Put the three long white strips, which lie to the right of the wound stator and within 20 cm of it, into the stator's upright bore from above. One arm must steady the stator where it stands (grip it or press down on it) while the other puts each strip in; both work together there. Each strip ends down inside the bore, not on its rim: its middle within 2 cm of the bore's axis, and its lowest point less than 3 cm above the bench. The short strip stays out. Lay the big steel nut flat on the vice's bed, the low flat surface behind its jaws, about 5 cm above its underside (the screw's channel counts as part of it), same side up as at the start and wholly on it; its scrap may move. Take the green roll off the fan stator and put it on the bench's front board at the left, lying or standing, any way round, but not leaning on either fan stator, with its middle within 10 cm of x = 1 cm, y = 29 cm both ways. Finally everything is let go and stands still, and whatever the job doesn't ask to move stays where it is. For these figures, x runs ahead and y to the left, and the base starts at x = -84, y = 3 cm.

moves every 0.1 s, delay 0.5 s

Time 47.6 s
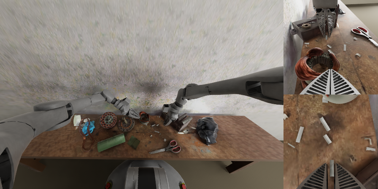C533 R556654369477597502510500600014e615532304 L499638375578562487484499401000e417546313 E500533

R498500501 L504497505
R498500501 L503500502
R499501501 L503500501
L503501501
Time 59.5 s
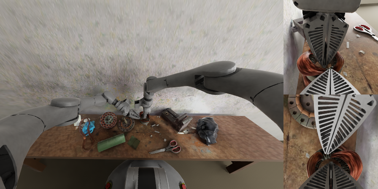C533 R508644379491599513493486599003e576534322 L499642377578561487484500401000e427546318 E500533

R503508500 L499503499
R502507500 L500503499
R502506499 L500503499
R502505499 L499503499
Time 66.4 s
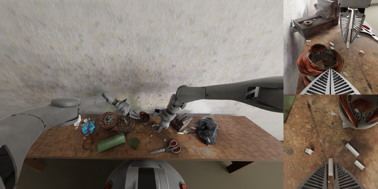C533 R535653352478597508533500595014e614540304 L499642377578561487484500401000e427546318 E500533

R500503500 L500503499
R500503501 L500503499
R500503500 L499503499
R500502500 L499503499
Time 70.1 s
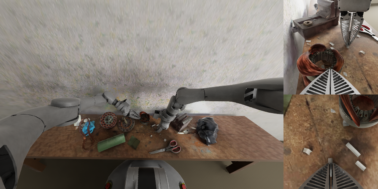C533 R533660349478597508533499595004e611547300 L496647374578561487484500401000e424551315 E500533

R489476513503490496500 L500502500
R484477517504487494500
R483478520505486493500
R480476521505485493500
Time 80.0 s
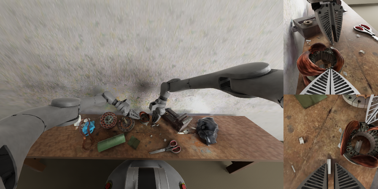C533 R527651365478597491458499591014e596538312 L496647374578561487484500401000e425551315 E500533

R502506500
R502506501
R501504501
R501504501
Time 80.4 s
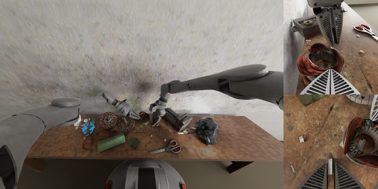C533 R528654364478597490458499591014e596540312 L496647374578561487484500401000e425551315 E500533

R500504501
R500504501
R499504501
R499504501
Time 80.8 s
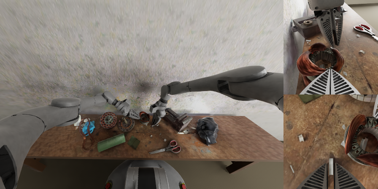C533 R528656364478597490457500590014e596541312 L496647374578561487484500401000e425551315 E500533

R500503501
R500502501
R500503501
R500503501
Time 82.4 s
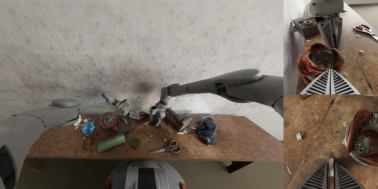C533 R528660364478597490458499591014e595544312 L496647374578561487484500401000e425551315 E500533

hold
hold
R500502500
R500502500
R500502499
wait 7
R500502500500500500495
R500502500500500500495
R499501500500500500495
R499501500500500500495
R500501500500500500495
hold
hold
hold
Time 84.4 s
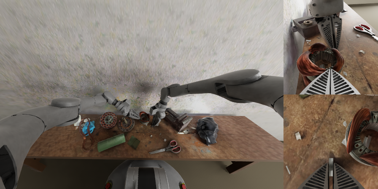C533 R528660364478597490458499591008e595544312 L496647374578561487484500401000e425551315 E500533

R500501500500500500509
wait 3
R500486500
R500472500
R498464503501502499500
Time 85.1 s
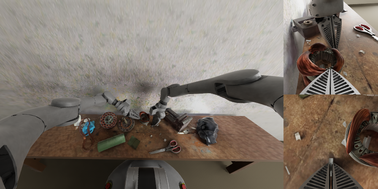C533 R528660364478597491458499591004e595544312 L496647374578561487484500401000e425551315 E500533

R495465506502505499500
R491471507505510497500
R490476508507514496500
R489479508508515495500
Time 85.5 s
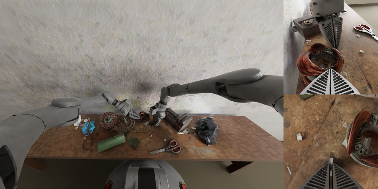C533 R528660364478597490457499590004e595543312 L496647374578561487484500401000e425551315 E500533

R490481508508516494500
R488482507507516494500
R488483506507515494500e482502508
R492489503505508497500e489504505
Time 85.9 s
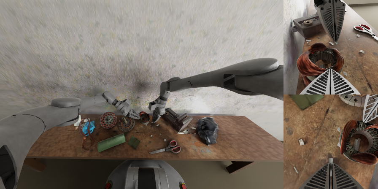C533 R527649364480598494464498593004e597535312 L496647374578561487484500401000e425551315 E500533

R498500495
R500501497
hold
hold
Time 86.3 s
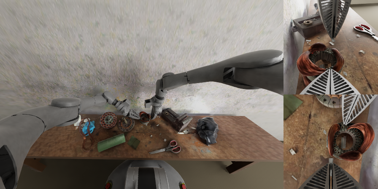C533 R522641368489599510488488599004e593530314 L496647374578561487484500401000e425551315 E500533

hold
hold
hold
hold
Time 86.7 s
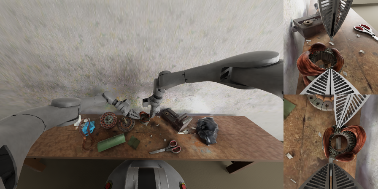C533 R521639369491599514492485599004e591531315 L496647374578561487484500401000e425551315 E500533

R494501502
R489501504
R485501505
R483500506
R483501506
R483501505
R483502505
R482504506
R483505506
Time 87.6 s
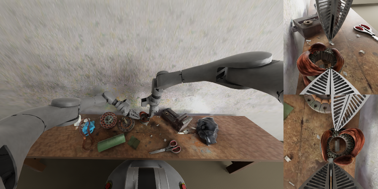C533 R518639370492599513493486599004e588532316 L496647374578561487484500401000e425551315 E500533

R485507505
R488508504
R489509503
R491508503
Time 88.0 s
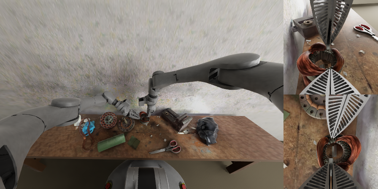C533 R513640372492599513493486599004e583533318 L496647374578561487484500401000e425551315 E500533

R493508503
R494508503
R495508502
R496507502
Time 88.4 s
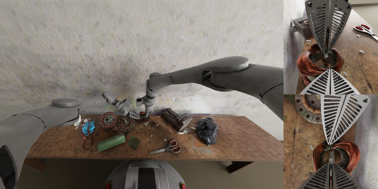C533 R510643374492599513493486599004e578535319 L496647374578561487484500401000e425551315 E500533

R497507502
R497507502
R498506502
R498505502
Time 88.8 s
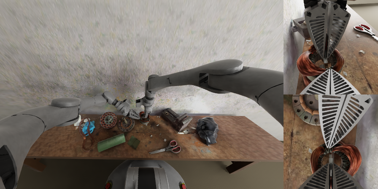C533 R508646375492599513493487599004e576537319 L496647374578561487484500401000e425551315 E500533

R498505502
R497505501
R498504501
R498504502
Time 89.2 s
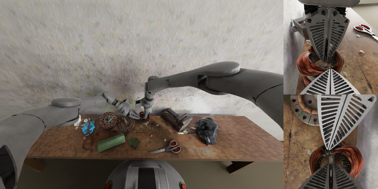C533 R507648375492599513493486599004e576539319 L496647374578561487484500401000e425551315 E500533

R498504502
R498504501
R498504501
R498504502
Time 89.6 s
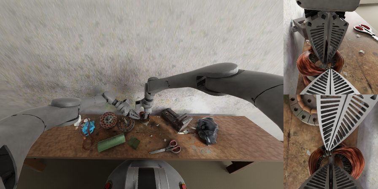C533 R507650375492599513493486599004e575540319 L496647374578561487484500401000e425551315 E500533

R498504502
R498504502
R498504502
R498504502
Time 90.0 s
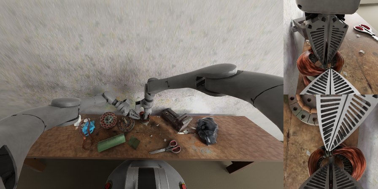C533 R507651375492599513493487599004e575541319 L496647374578561487484500401000e425551315 E500533

R498503501
R498503501
R498503501e498507500
R498502501
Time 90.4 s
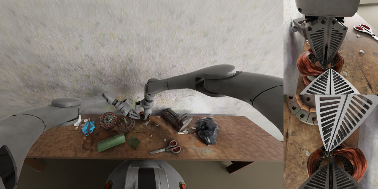C533 R507652376492599513493487599004e575542319 L496647374578561487484500401000e425551315 E500533

R498501500
hold
R498499501
R498499501
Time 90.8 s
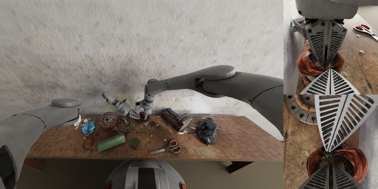C533 R507653376492599513493486599004e574542319 L496647374578561487484500401000e425551315 E500533

hold
hold
hold
R500501500499500500514
R500501500499500500506
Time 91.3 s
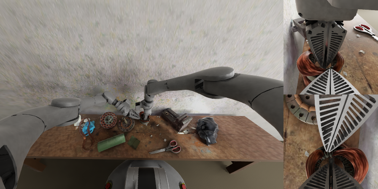C533 R507653376492599513492486599004e574543318 L496647374578561487484500401000e425551315 E500533

hold
hold
hold
hold
hold
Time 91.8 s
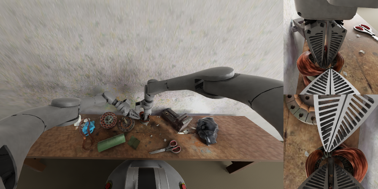C533 R507653376492599513493487599010e574543318 L496647374578561487484500401000e425551315 E500533

R501495499
R501489499
R502484499
R503482500
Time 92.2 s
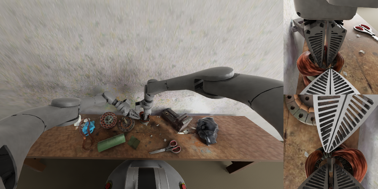C533 R506653376491599513492487599009e574543318 L496647374578561487484500401000e425551315 E500533

R502482500
R501488501
R502488501
R504485500
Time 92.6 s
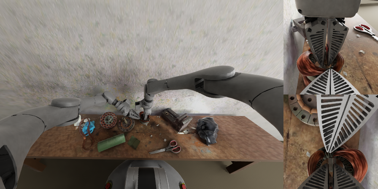C533 R506652375492599512492487599009e574543318 L496647374578561487484500401000e425551315 E500533

R505482501
R505482502
R505482501
R512476502501501500521 L496490500
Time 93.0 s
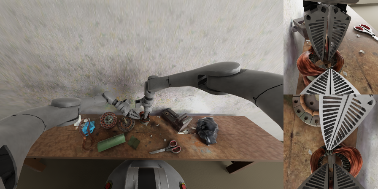C533 R507647375492599512492487599009e576539319 L496647374578561487484500401000e425551315 E500533

R520470503501501500521 L492477501
R524467505500501500513 L486462504501500500530e478469497
R526467505 L483454506501499499530e478465496
R516479505e515491495 L490464509502499499519
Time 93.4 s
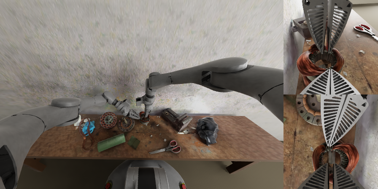C533 R509641374492599512492487599009e579535318 L496647374578561487484500401000e424550315 E500533

R507490505e507499498 L497483506
L500496501
L500498501
L501498501
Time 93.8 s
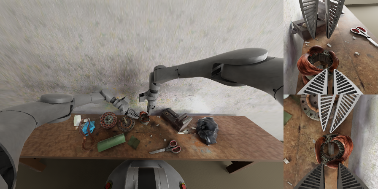C533 R517627377492599512492487599029e586524321 L496637376577562486483498401010e422540317 E500533

L501498501
L501498501
hold
hold
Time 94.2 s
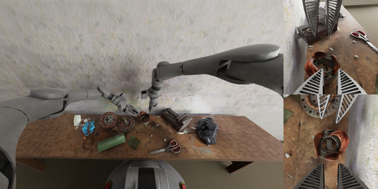C533 R518627375492599513492487599029e587527316 L491633374578562487484500401028e416540313 E500533

hold
hold
hold
hold
hold
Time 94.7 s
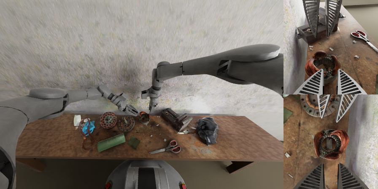C533 R519627375492599512493487599029e587527316 L491633375578562487484500401028e416539313 E500533

hold
hold
hold
hold
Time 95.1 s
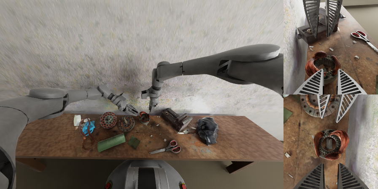C533 R519627375492599512493487599029e587527316 L491633375578561487484500401028e416539313 E500533

hold
hold
hold
hold
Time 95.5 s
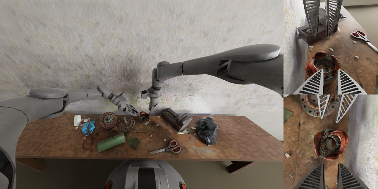C533 R519627375492599512493487599029e587527316 L491633375578561487484500401028e416539313 E500533

done
